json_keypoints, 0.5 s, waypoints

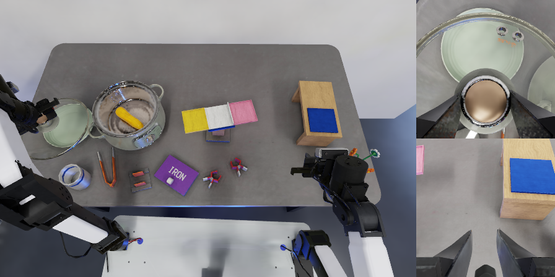R 247 -287 201, 77 3 -64, 4 -100 0, 24. L 333 532 210, 34 18 -92, 57 -82 5, 45. Camera -2 10 855, 41 1 -91, 4 -100 0
{"right": {"points": [155.3, -290.9, 278.3, 246.6, -265.3, 201.4, 248.3, -309.0, 201.5]}, "left": {"points": [291.6, 510.7, 320.4, 351.2, 505.3, 211.4, 314.1, 559.0, 208.1]}}

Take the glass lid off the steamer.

{"right": {"points": [155.1, -290.6, 278.3, 246.4, -264.8, 201.5, 248.2, -309.2, 201.6]}, "left": {"points": [240.6, 605.4, 287.4, 285.1, 644.1, 180.6, 246.0, 665.6, 181.4]}}
